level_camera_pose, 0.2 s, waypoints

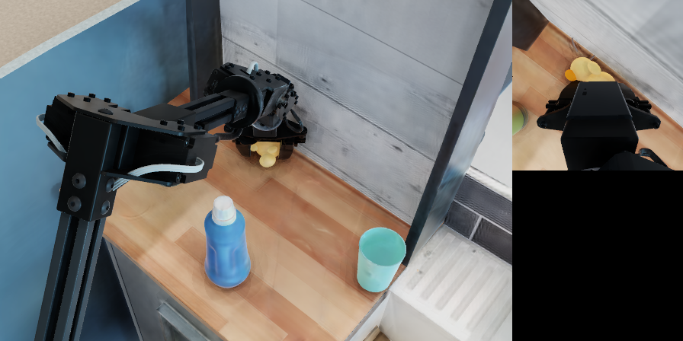R 11 593 523, 2 95 31, 100 0 -5, 36. Camera 610, 0 77 63, 100 0 0
R503648381502595531600500495036

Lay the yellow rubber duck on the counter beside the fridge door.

R502645379502595531600500495032
